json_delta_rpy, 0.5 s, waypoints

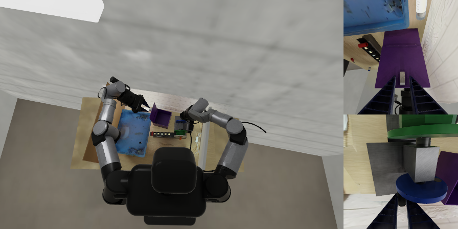R 433 -112 90, 0 17 -99, 2 99 17, 17. L 467 151 186, -13 -57 -81, 97 -24 2, 27. Camera 66 -12 1362, 30 0 -95, 2 -100 1

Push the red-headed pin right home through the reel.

{"right": {"grip": 0.00}, "left": {"position": {"x": -39.7, "y": 37.6, "z": 3.8}, "rotation": {"roll": 12.1, "pitch": -1.7, "yaw": -3.0}, "grip": 0.27}}
